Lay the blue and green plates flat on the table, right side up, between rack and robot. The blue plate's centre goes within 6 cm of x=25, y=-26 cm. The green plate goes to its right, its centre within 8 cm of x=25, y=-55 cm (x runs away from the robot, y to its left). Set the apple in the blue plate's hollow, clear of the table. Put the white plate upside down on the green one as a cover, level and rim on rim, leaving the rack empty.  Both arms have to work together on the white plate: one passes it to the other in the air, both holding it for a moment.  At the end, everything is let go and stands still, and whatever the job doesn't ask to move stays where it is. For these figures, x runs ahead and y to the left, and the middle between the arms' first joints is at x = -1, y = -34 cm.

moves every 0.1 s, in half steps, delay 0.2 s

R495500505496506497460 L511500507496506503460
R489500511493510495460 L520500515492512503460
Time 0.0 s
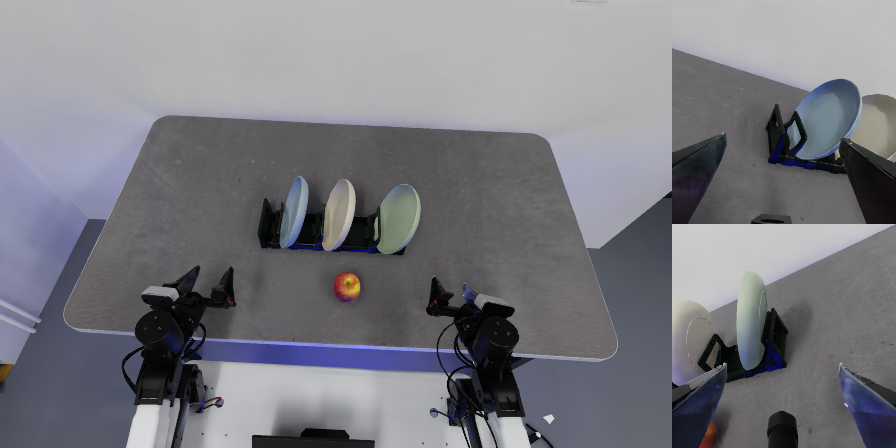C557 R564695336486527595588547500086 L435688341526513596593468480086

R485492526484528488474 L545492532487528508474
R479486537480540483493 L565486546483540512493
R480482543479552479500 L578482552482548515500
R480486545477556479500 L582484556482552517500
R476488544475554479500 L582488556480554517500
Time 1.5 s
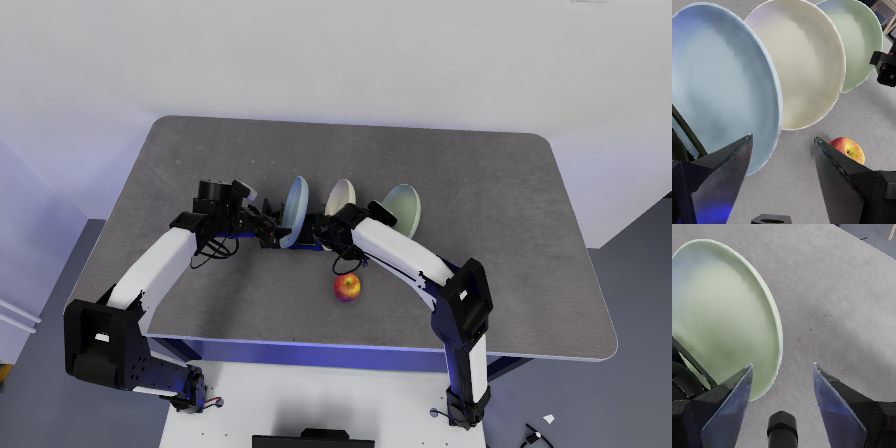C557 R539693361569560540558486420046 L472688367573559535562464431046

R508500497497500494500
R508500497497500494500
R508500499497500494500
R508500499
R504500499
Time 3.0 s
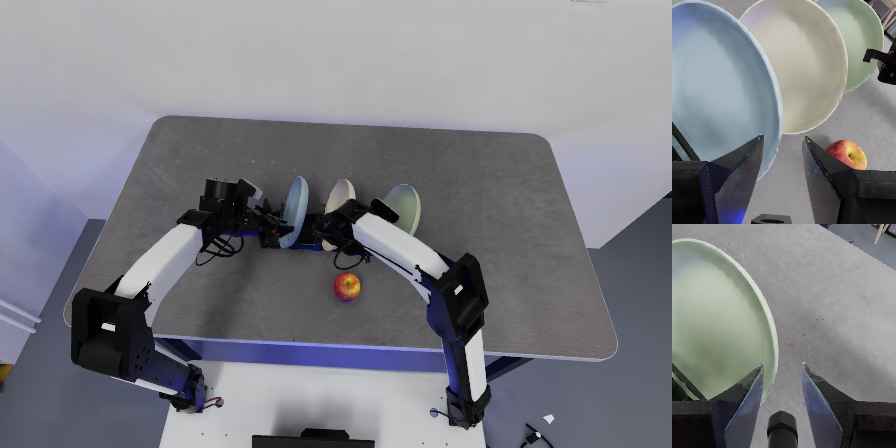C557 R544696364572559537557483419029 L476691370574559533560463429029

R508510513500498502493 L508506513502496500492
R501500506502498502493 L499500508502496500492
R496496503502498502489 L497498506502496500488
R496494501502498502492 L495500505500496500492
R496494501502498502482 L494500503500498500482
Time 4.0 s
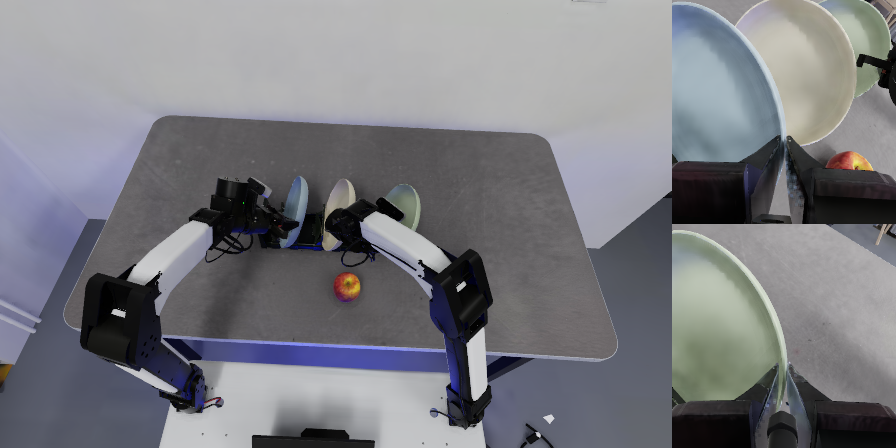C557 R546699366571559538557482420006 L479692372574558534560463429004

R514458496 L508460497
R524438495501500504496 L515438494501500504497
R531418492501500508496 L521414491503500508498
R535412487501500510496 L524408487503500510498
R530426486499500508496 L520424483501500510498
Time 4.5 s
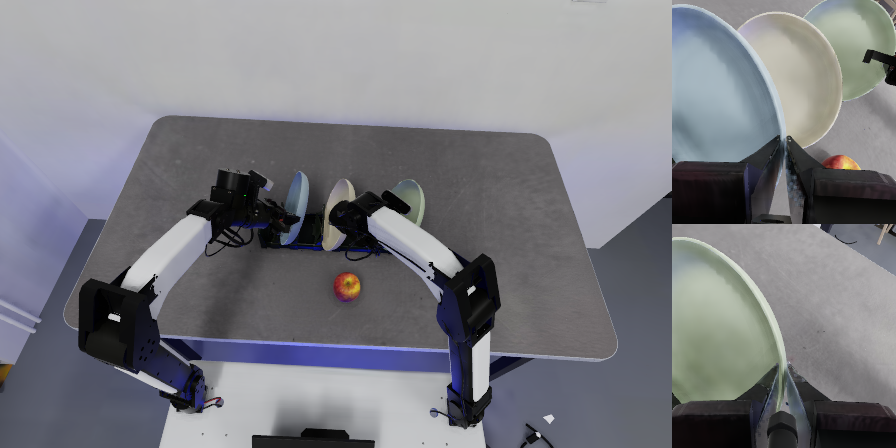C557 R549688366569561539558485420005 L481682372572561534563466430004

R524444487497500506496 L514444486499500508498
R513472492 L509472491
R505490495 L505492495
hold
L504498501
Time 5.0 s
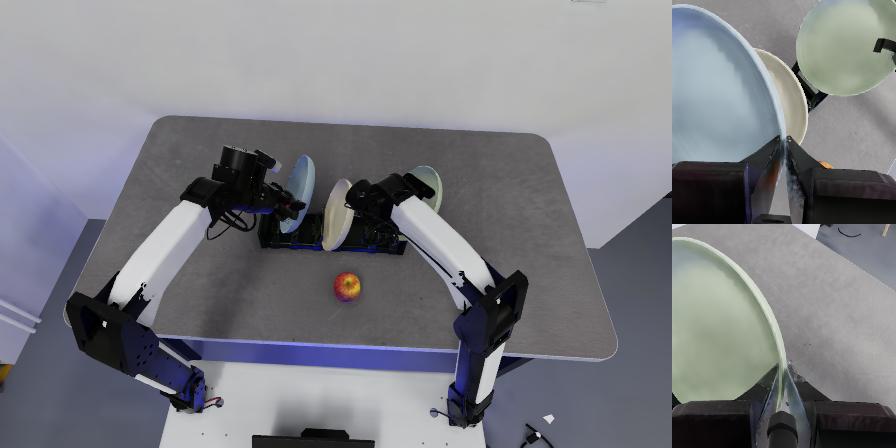C557 R553677364566564538559487420005 L484670369568565534564469430004

L504496501
L504496501
L504496501
L502496502
L502496502
L502496502
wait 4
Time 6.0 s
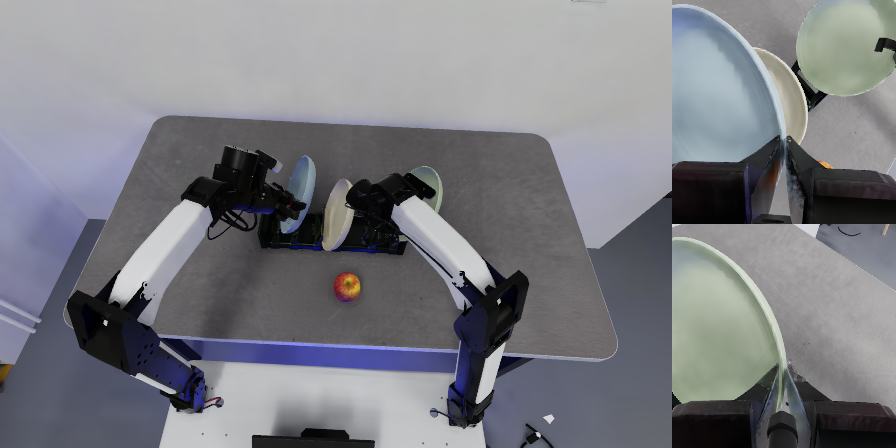C557 R554677363566565538559487420005 L484670369568565534564470429004

R502502486501500508496 L500504482501502508498
R506504471500498514496 L501508466502502516498
R512512436500496528496 L500520423504506534498
R514522411499494538496 L496534392506508548498
R515534397498492549496 L490548376508510557498
R513546399499490555496 L484558379508508561498
R512562410497490557496 L478574392511506565498
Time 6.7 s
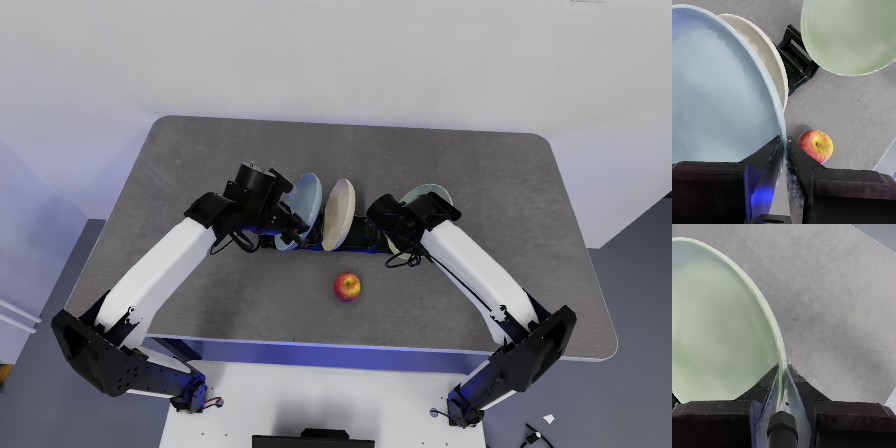C557 R559681343544581539562503422005 L487675347550580532562493422004

R511572420497490557496 L473584405511504565498
R507586434499488557496 L470598423512504563498
R503594447501486556496 L469606436512504563498
R499602464501486556496 L469618452512504563498
R497604476503484554496 L467622464514506561498
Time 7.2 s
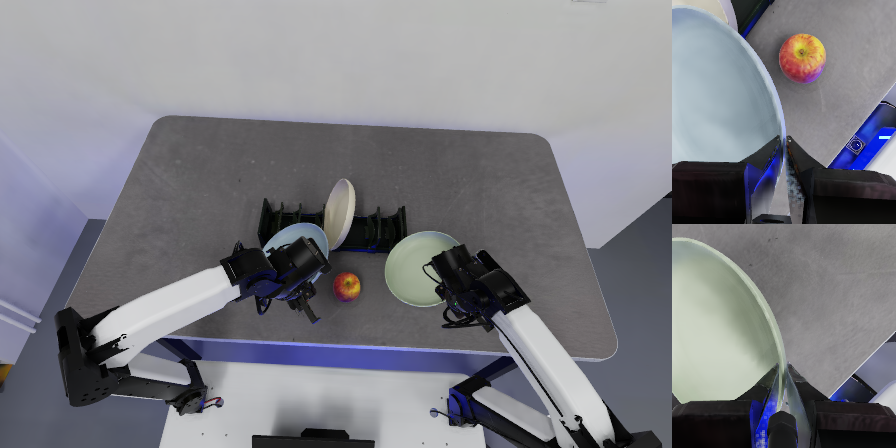C557 R565699324508593537558526423005 L484695326514593535550524417004

R495594491506482546496 L469612482515504550498
R492584501509482537496 L475598493515504540498
R491562509511486525496 L480574503514502526498
R492546513512488517496 L482558504511500519498
R492524515511492509496 L487532508510500511498
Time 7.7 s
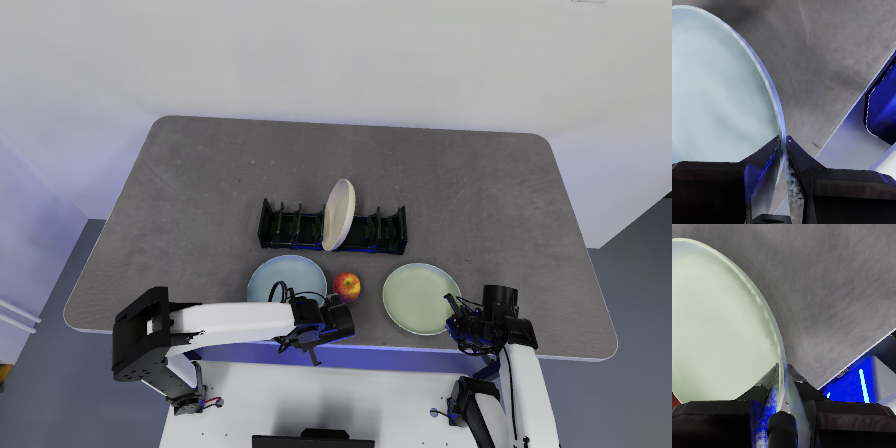C557 R566723317476591534550541424005 L480722318483590540532543416004

R493512511509494505496 L485516508507500507498
R495506507504496503496 L487504506507498505498
R495504505 L484504504505498507498
R494502503502496502516 L484502502503500508517
R496502501502498502516 L484500502503500506517
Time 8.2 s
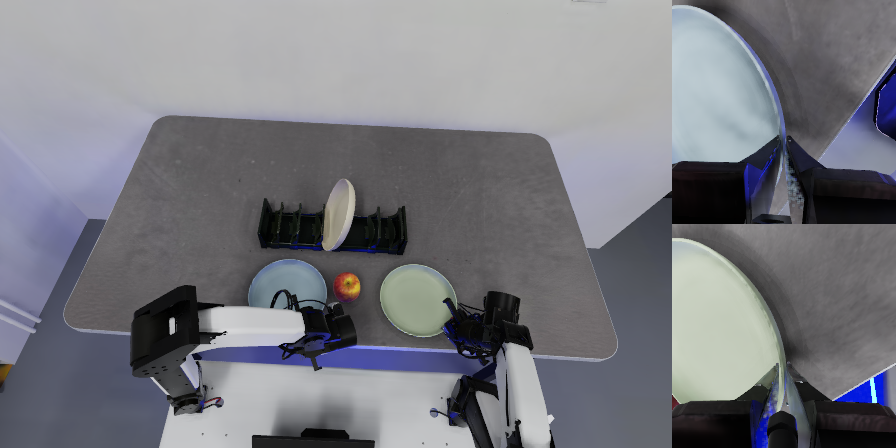C557 R566726319472589537550546427005 L480726319482589543531546417004

R499492496502498502511 L486490498503498506512
R501482492 L489480491503498506500
R509460491506492497530 L497464490502500500540
R515442492509488491530 L501454492501500496540
R517438504513480480517 L509456509497498480540
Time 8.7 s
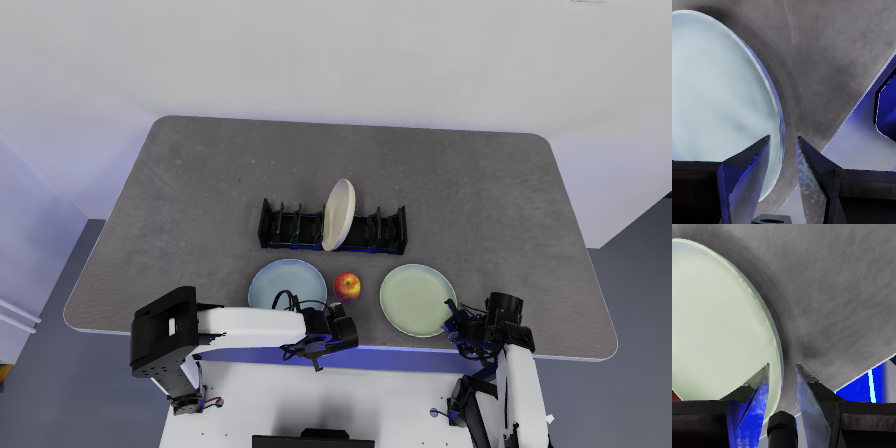C557 R567723318473589537550546427033 L481724318483589543531546417034

R516442512516474472500 L515466520496498470533
R518446526519468463500 L523478539496500458521
R519448536523466459500 L530488546496502452508
R521448540526464456500 L535490554495502446500
R524444543528464456500 L539488553495504444500
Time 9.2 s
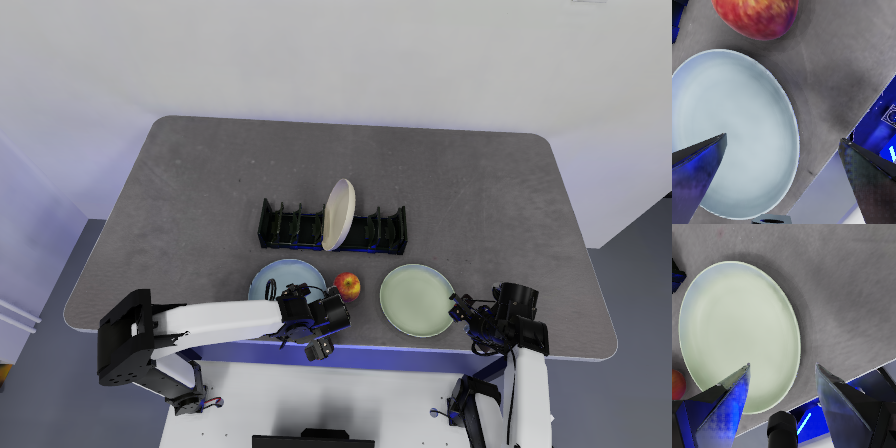C557 R572710321485588544574540446050 L487716324510591540545532417085

R522442545528464454500 L539488551495504444500
R520442546528462454500 L541486551495502444500
R520442546528462454500 L534490540496502456500
R520440548528462454500 L526492529497502466500
R515450540525470462500 L511500511498502484500
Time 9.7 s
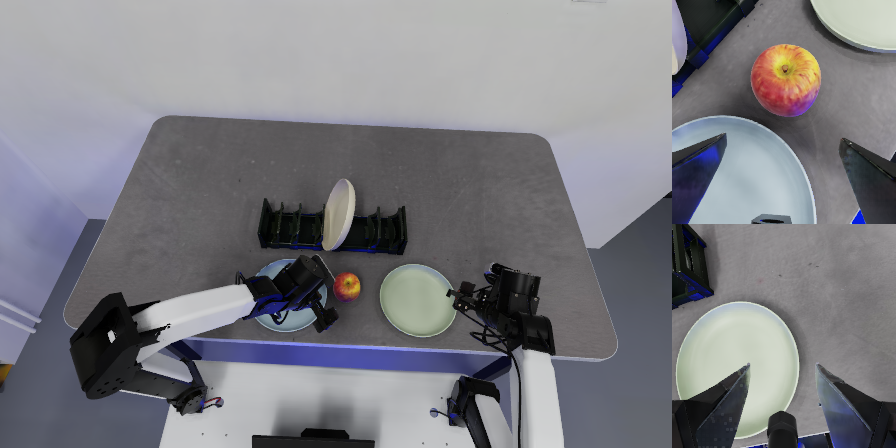C557 R577698330499581559595518476050 L497713337549579536554505416085

R510458533520476471500
R505474520512486484500 L496506499
R500484512509492493500 L494508499
R499492508506496499500 L494508497
R499492506 L494506497
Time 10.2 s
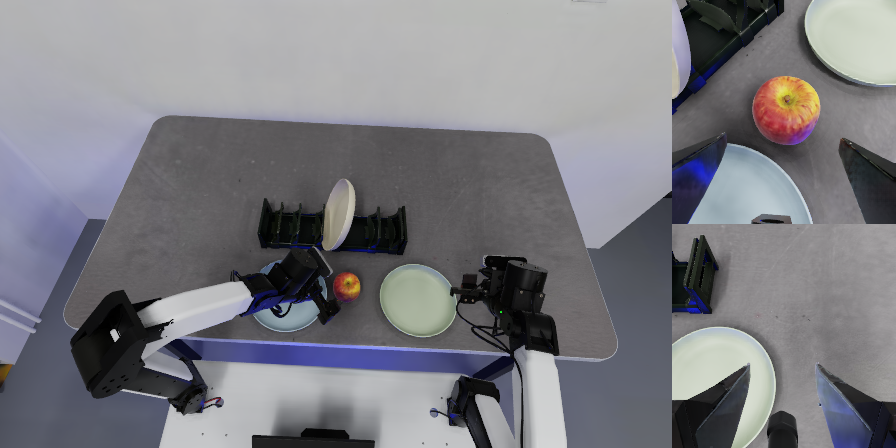C557 R580691336505573568600500492050 L499712339556575535553500415085

R497494506 L494504499
R495494507 L496502499
R497496504
R498498502
hold
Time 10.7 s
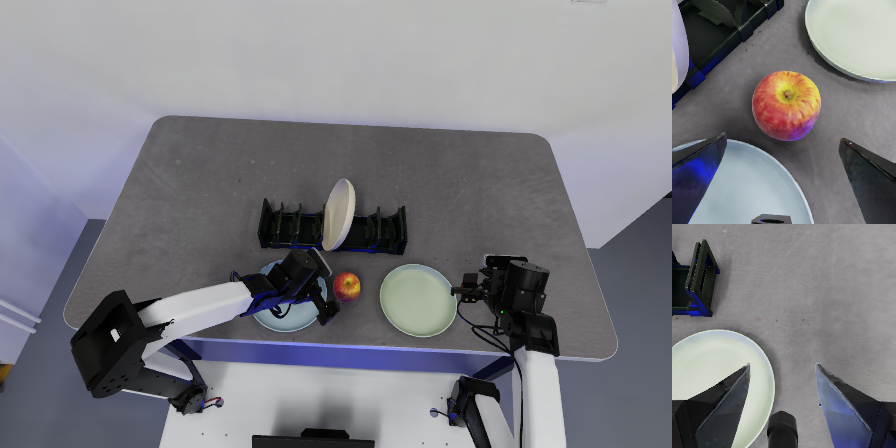C557 R580690336505572569600500493050 L499713338555576534553500415085

hold
hold
L504500501500494500500
L508498501500488500500
L519500504500474498500
L527502508500464498500
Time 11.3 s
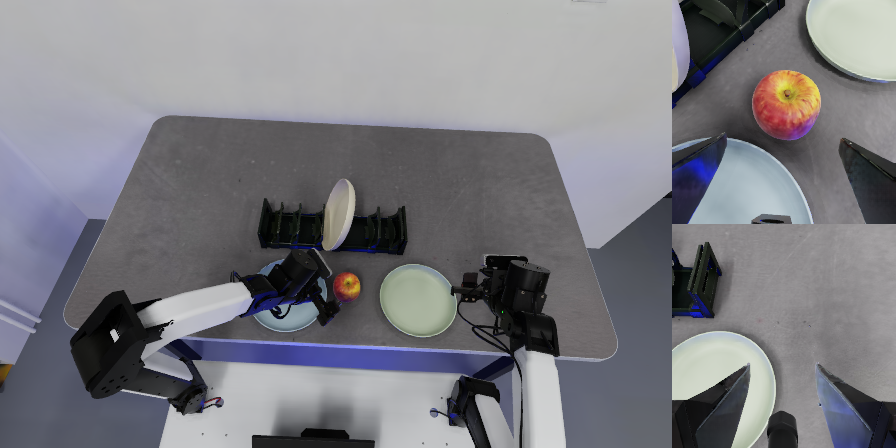C557 R580690336504572570600501493050 L499713338554576536555500417085

L533518520502468498500
L536530531502476498500
L535540536502486498500
L537538535501494496500
L530530530
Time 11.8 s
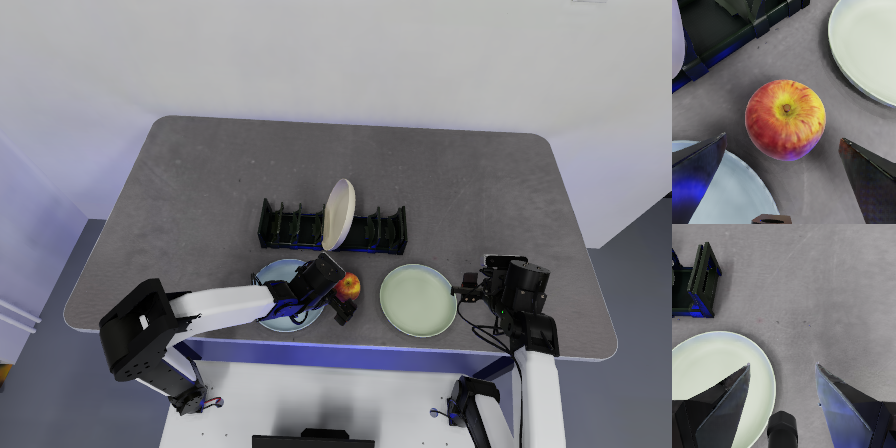C557 R580690336504572570600501493050 L506719342545577545570501428085

L523520523
L516506512501500496495
L509500505502500498495
L504496503502500498491
L502496502500500500493
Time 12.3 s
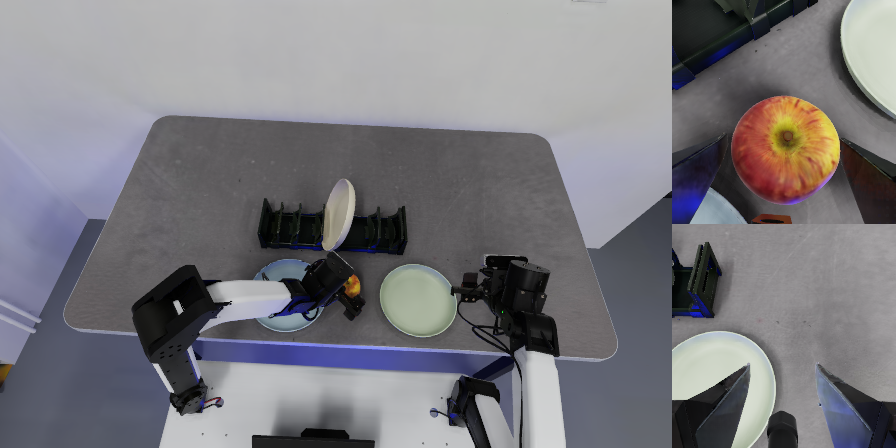C557 R580690336504572570600501493050 L509724346545576546571501429081

L502496502500500500460
L502498502500500500460
L502498502500500498460
L502498502502500498460
L502488500502500498460
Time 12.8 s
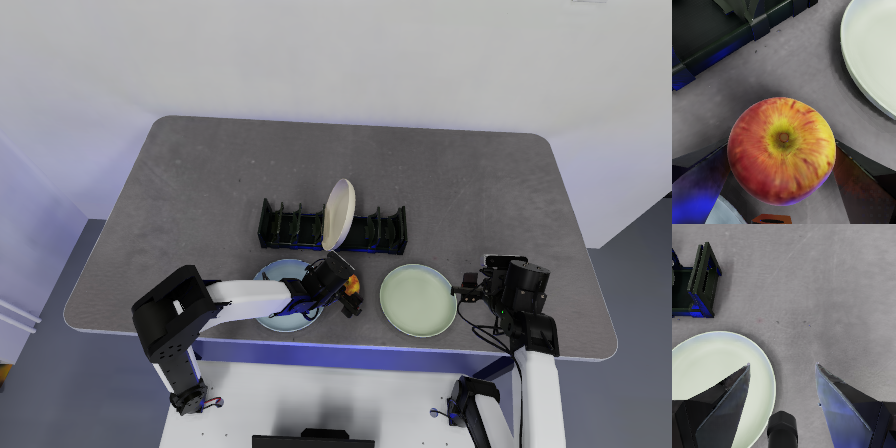C557 R580690336504572570600501493050 L509724346545576546571501429068

L500478500
L494458497
L489440495
L491444495
L491460495
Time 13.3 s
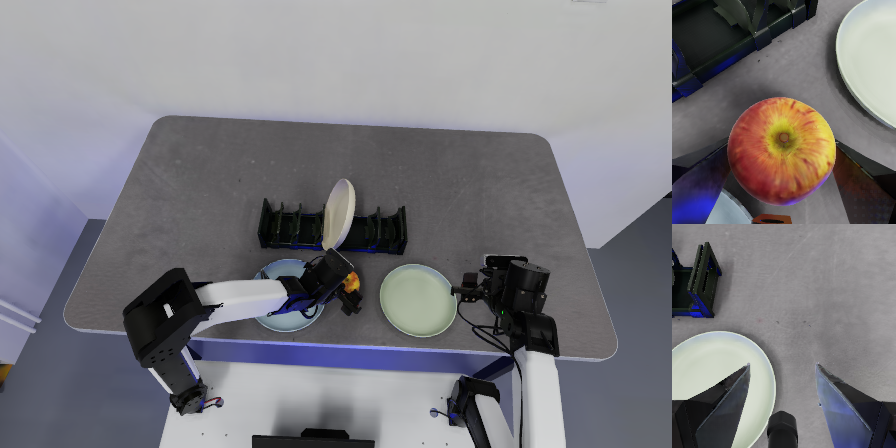C557 R580690336504572570600501493050 L509717345546575547571501429067

L493486495
L498496498
hold
hold
hold
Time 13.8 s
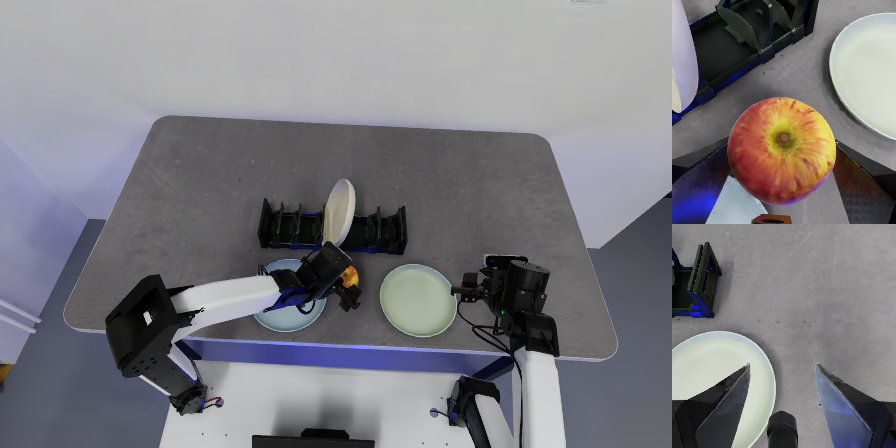C557 R580690336504572570600501493050 L508712345546576547571501429067

R485498506500502498500 L482500498500504500490
R471498512500506498500 L463502497500508500490
R443494524502516498500 L422506490500516500490
R420490533504524497500 L393510486500522500490
R405484541506532499500 L385514485500524500490
R401482543508536499500 L393516482500528500490
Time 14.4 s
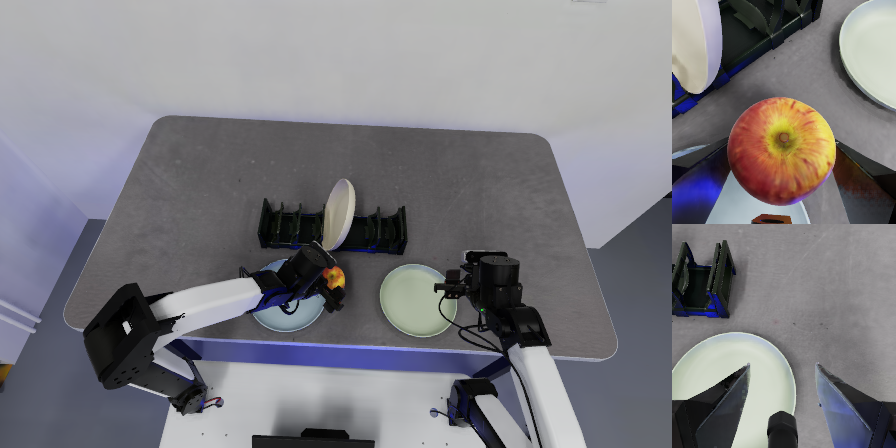C557 R566691340506573569600498493050 L493712344549576543566500425067

R397482544508536499500 L415524481500524500490
R399486542506536497500 L433528483500520500490
R396486540506534497500 L460534487500514500490
R396488538507532495500 L477536493502510500490
R398488538507532495500 L492530497502506498490
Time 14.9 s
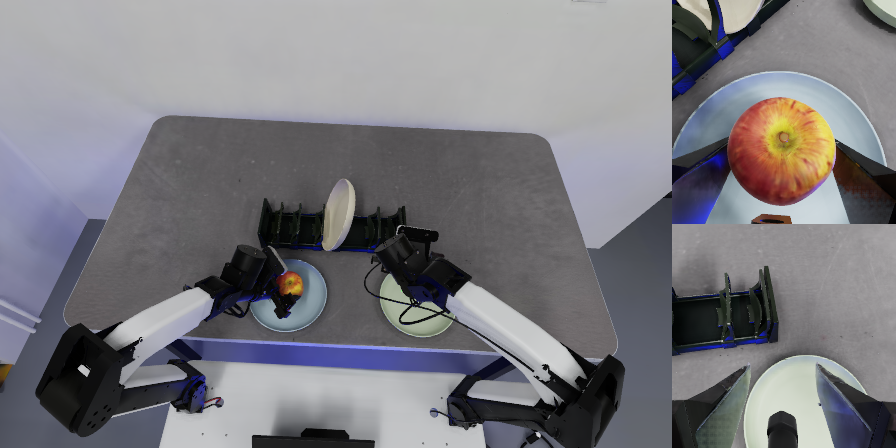C557 R538688351522571567596496472050 L473718341553577536556500417067

R398490540505530493500 L496520499
R403500541505526493500 L500508500
R405510541505522491500
R432518533503514492500
R457520526501508492500 L503500496
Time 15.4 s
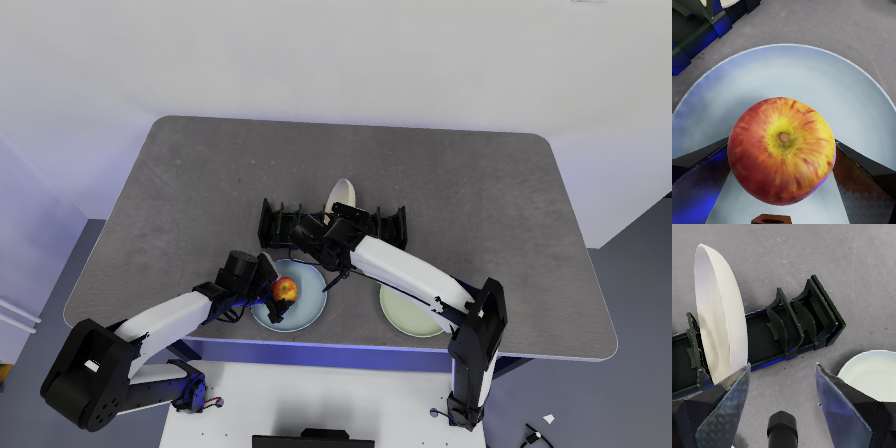C557 R508687362535569564589497454050 L471723341554576535554500416067

R488508514501504492500 L503500496
R503504504501502492500
R508500501501502492500
R506500501503502492500
R506502501503502492500
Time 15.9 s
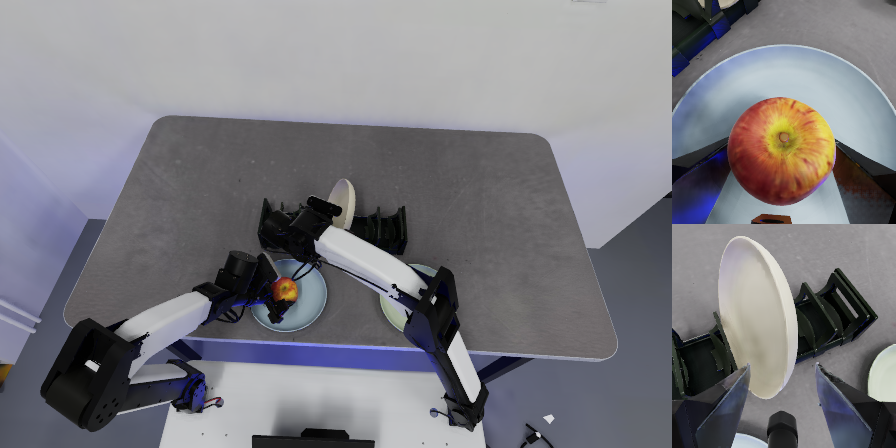C557 R502690365537568563588497452050 L471723341555576535554500416067

R508502501501502492500
R504500499
hold
hold
hold
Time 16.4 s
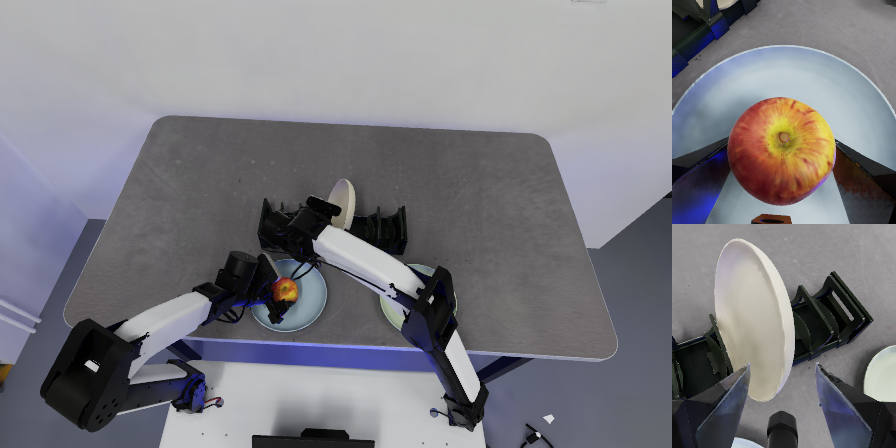C557 R503690366540567563587494451050 L471723340555576535554500416067

hold
hold
R505504505500500500487 L498500500500500500520
R507508509500498502487 L498500500500500500520
R515518520500498502492 L491490495500500500516
R520518532 L485482492
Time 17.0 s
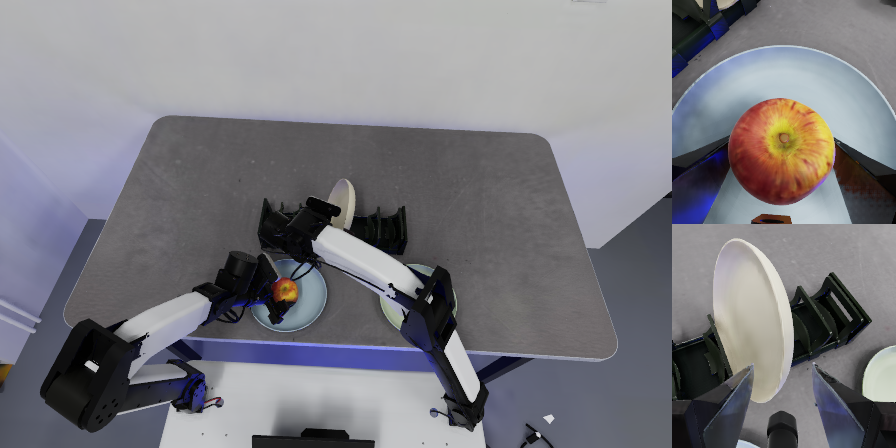C557 R504691366541567563587493451038 L471723340555576535553499416084

R521524536 L469468482
R521528536 L459454477496500501500
R512522529 L457450482490496499465
R507514521 L460454485484494498465
R501506510499496504492 L463462495479490497478
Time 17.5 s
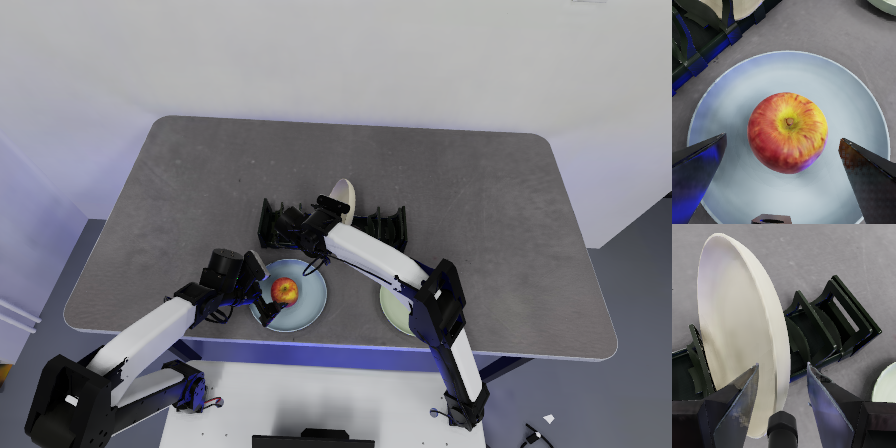C557 R509697373541566563587493451036 L465713338556575536556498417072

R498502502499496504492 L466464503477486495500
R496496499499498504487 L467466506475484493500
R496496499499498504490 L467466508475484493500
R496496497499498504476 L469466508475484493500
R496496497499498504480 L471466508475484491500
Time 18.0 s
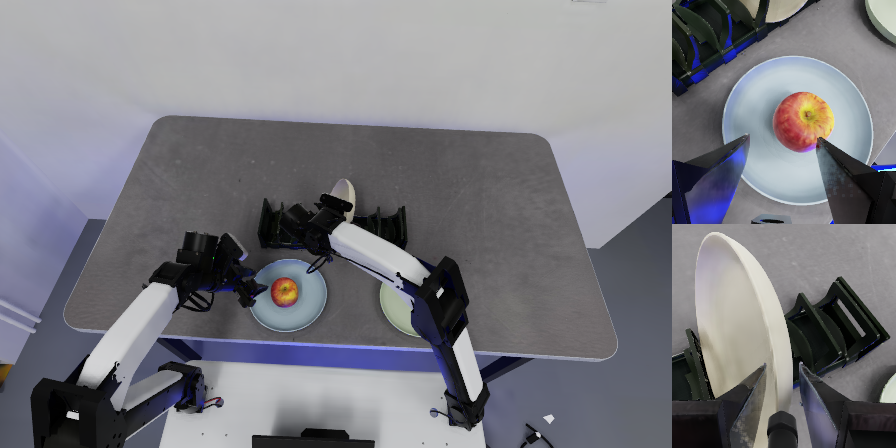C557 R510698375540566563587494452020 L456703341556577531565482426050

R498496498498500502491 L473464506475484491500
R502500500498500502491 L473464506473484492500
R504490499500500502492 L483460508470482490500
R506484499 L495460509468480490500
R512456496 L511454509464476489500
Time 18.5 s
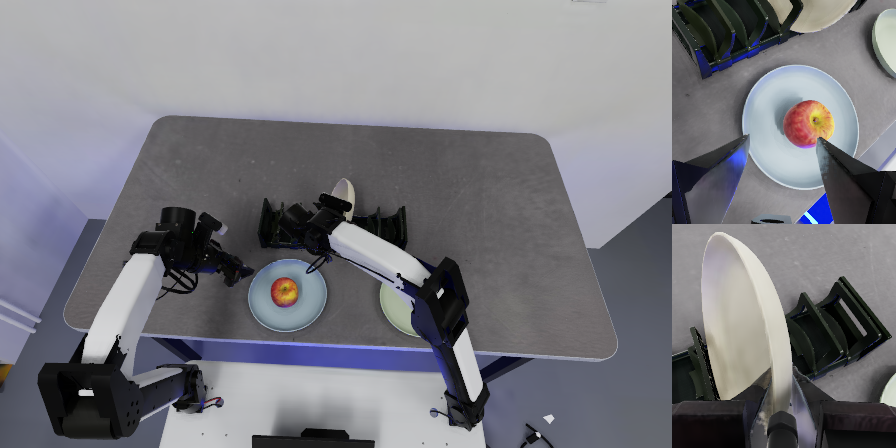C557 R509698374539567564588495452010 L450694345557579524573465441050

R516430496 L522452511462472487500
R523408491 L540448513460470485500
R526402486 L550446513456468486500
R531412474503492492492 L567442515452464486500
R535424463504486483492 L577440516450460485500
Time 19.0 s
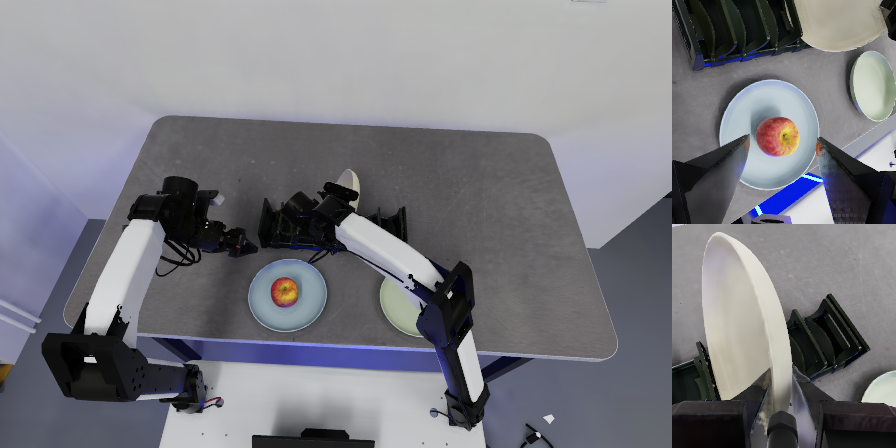C557 R512683373538568563588496452009 L457681350560578515578446469050

R538444449508474471492 L587438517448458485500
R540464438511466462492 L591438518446458485500
R538474434515460458492 L593438520444458485500
R536474435518458457492 L591438520444456485500
R536476435518458457492 L591446518446458487500
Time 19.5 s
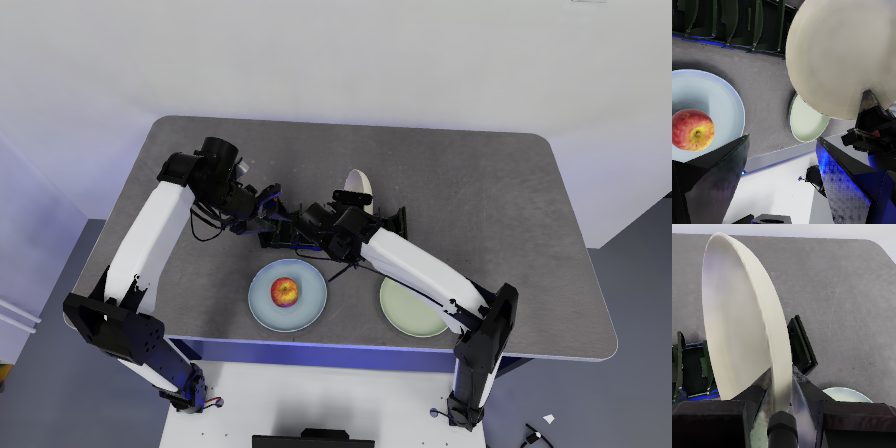C557 R522673359536557574593476472009 L479664357567574506573433515050

R533476433518458457492 L591454518450462489500
R525476448518466465492 L589476514458470491500
R517478461515474474492 L586494511467476494500
R508482483510488487492 L568508507480484499500
R501486496505496495492 L547516508490490501500
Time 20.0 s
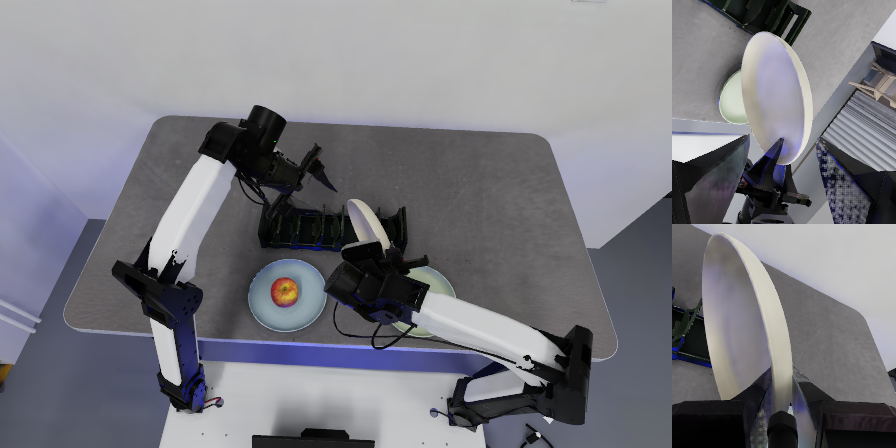C557 R530670344525539589586449498009 L504653361574567500557438554050

R500490502 L521516509496492503500
R500490502 L507512509499494504500
R500490502 L497510508
R500490502504500503492 L497508506
R500492500 L497510504
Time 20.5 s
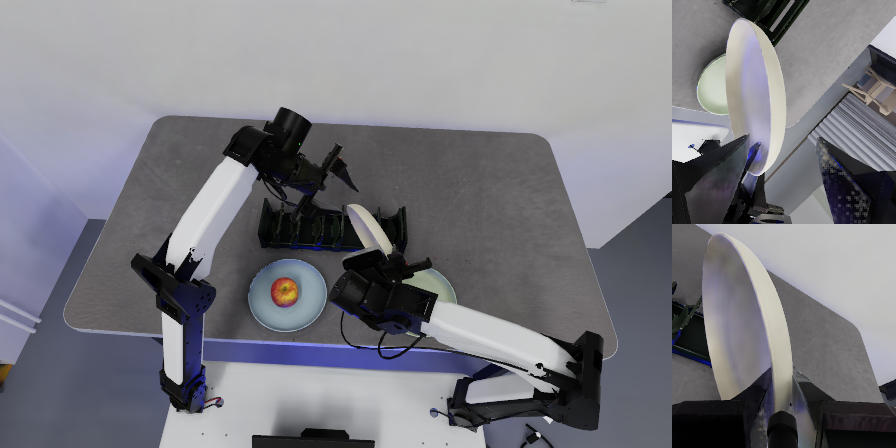C557 R530670343524538589585448499009 L509654361575567501554439558050

R500494500 L497512504
L498508502
L498504502
hold
hold
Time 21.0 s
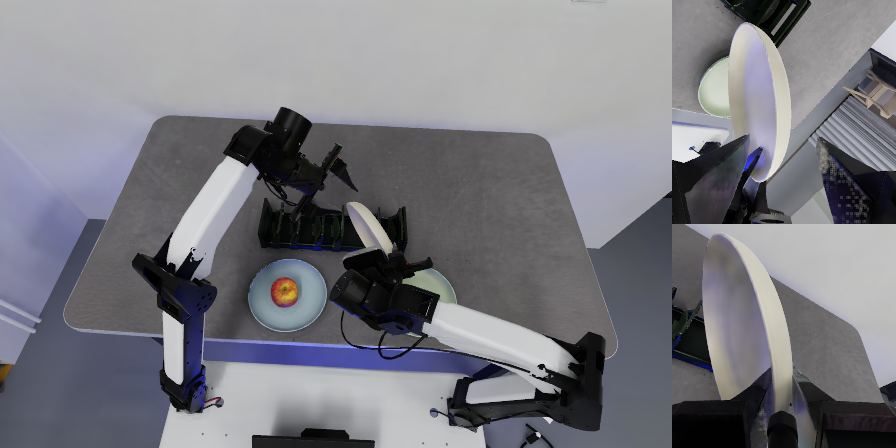C557 R530669343524537590586448499009 L508655362573568501555440558050

hold
hold
L506504499500502500486
L512508498500502500486
L526518499502502498493
L538524499
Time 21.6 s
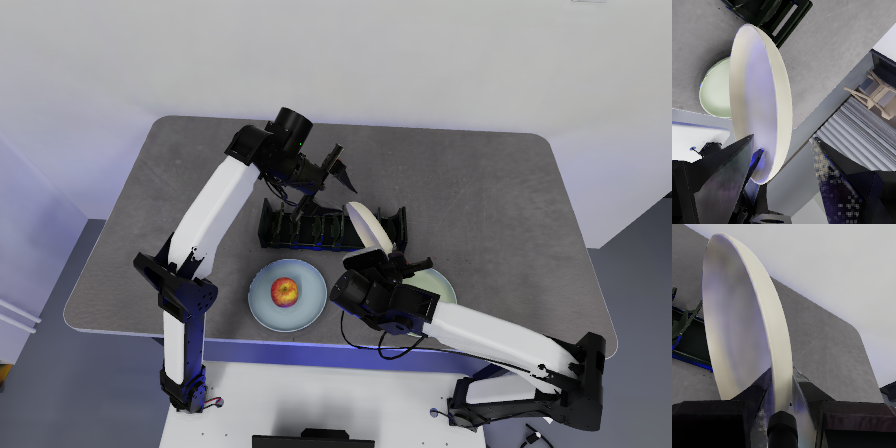C557 R530669343524537590586449499009 L509656361573568500556441558037

L544524500504502497500
L544520500
L534520501
L525520503
L513508504500500498491
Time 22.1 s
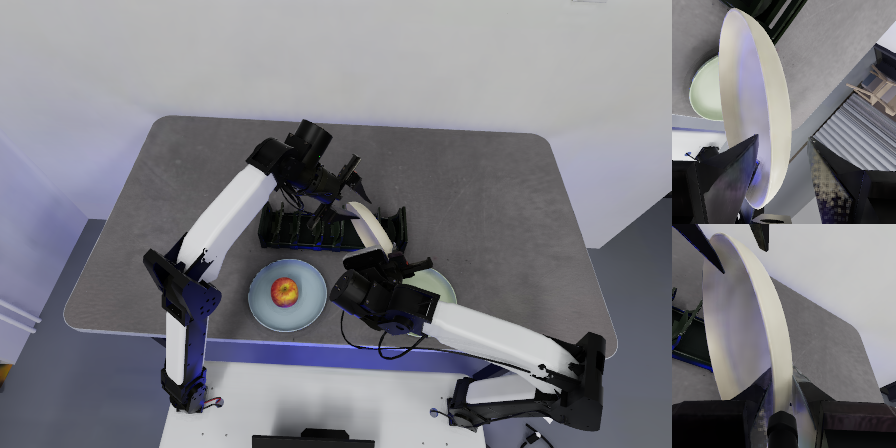C557 R530669343524537590586449499009 L518663361573568499556440556037

L504502503500500498491
L500498502500500498487
L498496502500500498491
L498496502500500498476
L500496500500500498480
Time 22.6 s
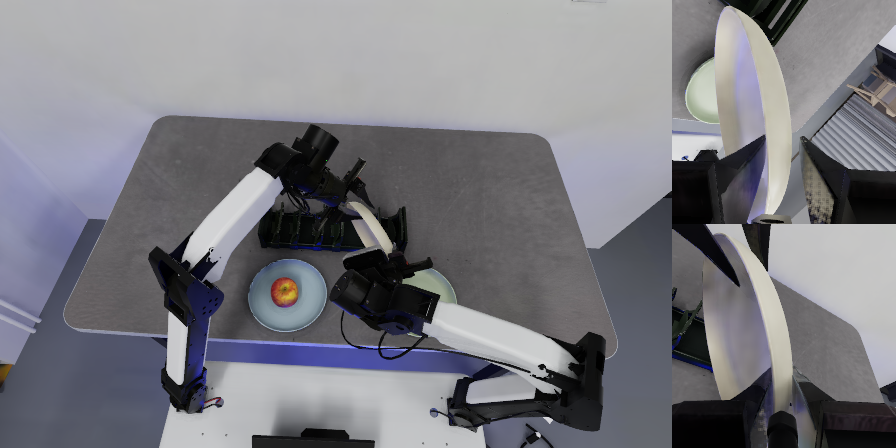C557 R530669343524537590586449499009 L519664361573568499556440557021

L500496498500500498491
L500498498498498500491
L500498498498498500491
hold
R502502500500500498528
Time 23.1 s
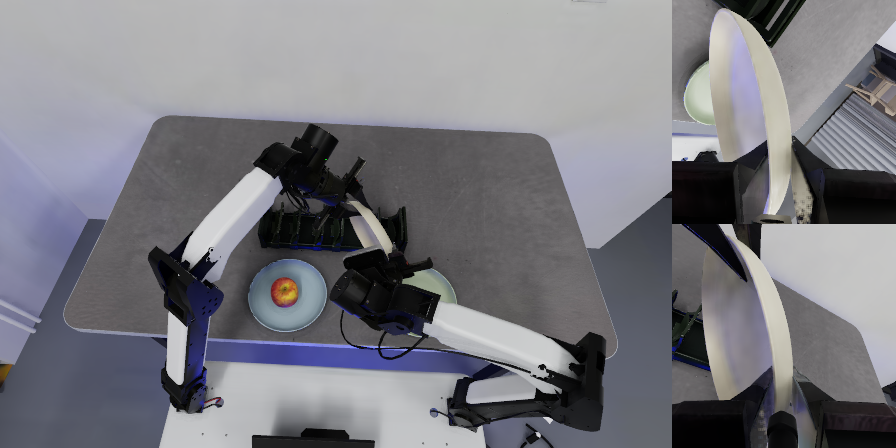C557 R529668343523537590586450498010 L519664361574567500556439556010

R502502498500500498528
R498498488500500500519
R493496477 L502496500
R488484453 L502496500
R485478433 L502496502
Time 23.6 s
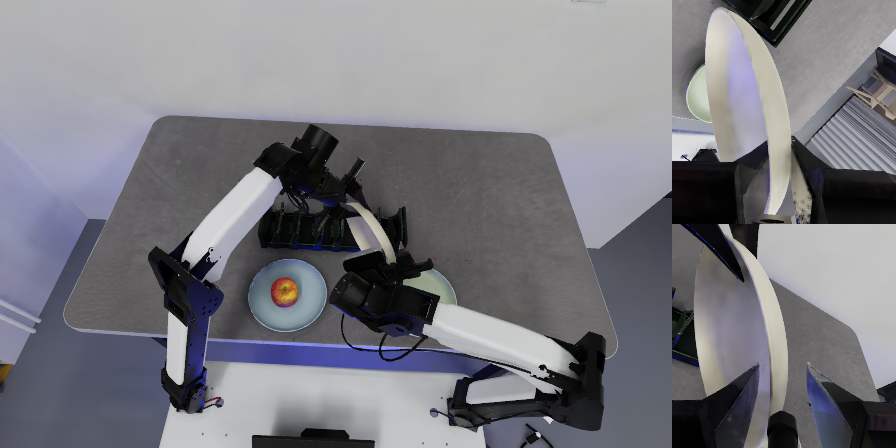C557 R529667341524536590585448498036 L519664361573568499556441558009

R504488443491502509500
R527500458484504514500
R553520489471502526500
R571538515462498531500
R579552536454492536500
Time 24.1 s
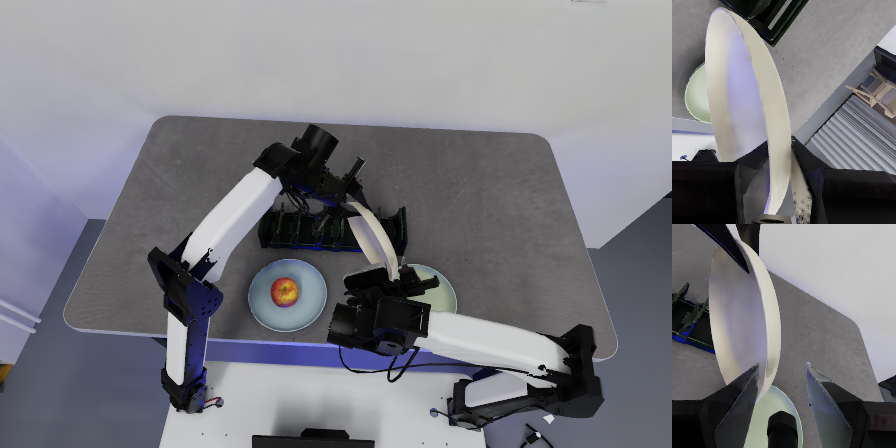C557 R533664331522544587589454502036 L519664361574568500556440557009

R575560545452484535500
R571562545456476534500 L509506493506500497492
R567562546460470534500 L520512485511498494492
R566562544464466535500 L546522468527494488492
R566562544468462534500 L569528455540492483492
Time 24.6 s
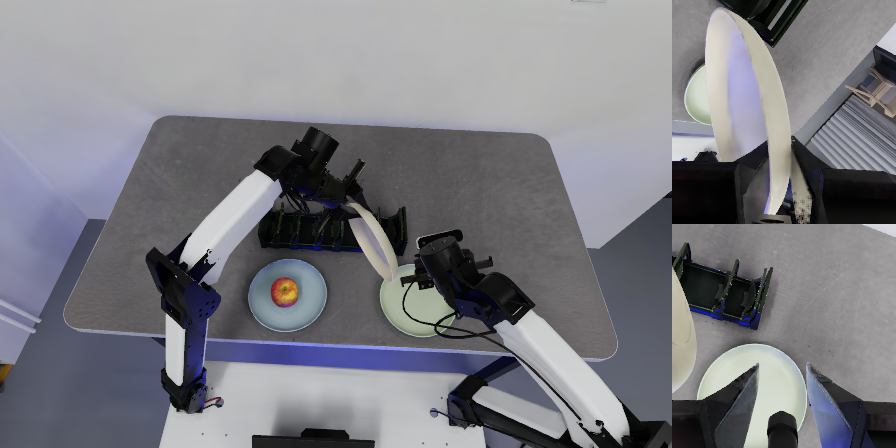C557 R560679343501578562598486515036 L521667358574567503555436554009

R566564542472458534500 L584532448549488477492
R568562541476456535500 L590534450553486473492
R572564539482454533500 L587538454555484473492
R573566535484454532500 L587536454555484473492
R554550525492460527500 L570522466545486476492
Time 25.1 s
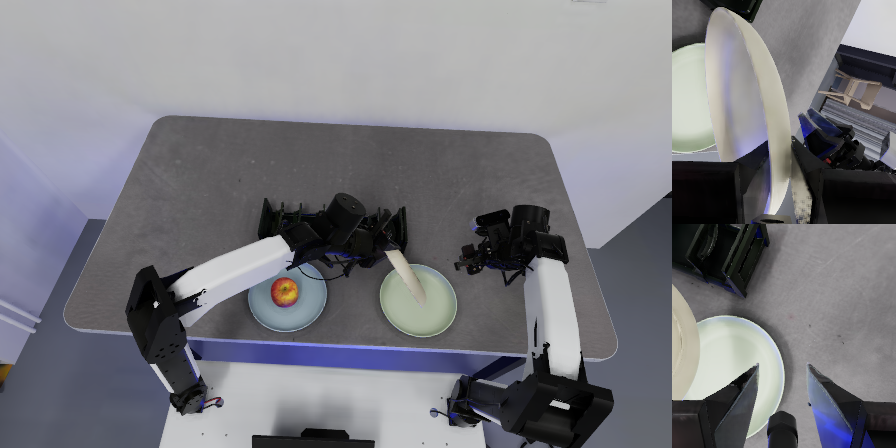C557 R581696352472588539593514535036 L539679343581552527545416530009

R535536518497468523500 L552514479536488481492
R506510511502482516500 L524502499520490487492
R493500507504492512500 L509496507509494493492
R485492506504496512500 L499494510
R487492506503498510500 L499500508
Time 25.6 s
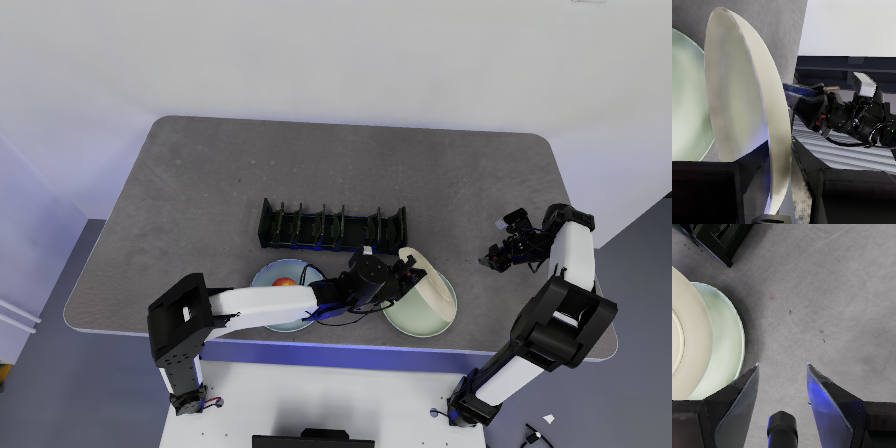C557 R591705355458587526582525551036 L549683336584534541533406511009

R486494504503500510500 L499502506
R486494504503500510500 L499502506
R490496503501500508500 L499502504
R494498501
hold
